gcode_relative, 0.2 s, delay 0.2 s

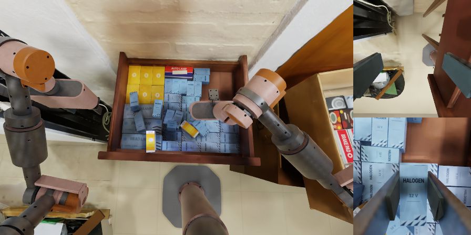R 467 9 45, 34 2 -94, 4 -100 0, 27. L 437 408 88, -6 1 -100, -2 -100 -1, 78. Camera 294 106 618, 23 2 -97, 2 -100 -2

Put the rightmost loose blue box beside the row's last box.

T1 G91 G1 X32.5 Y-4.8 Z-1.7 A0.1 B0.1 C-1.0 S24.6
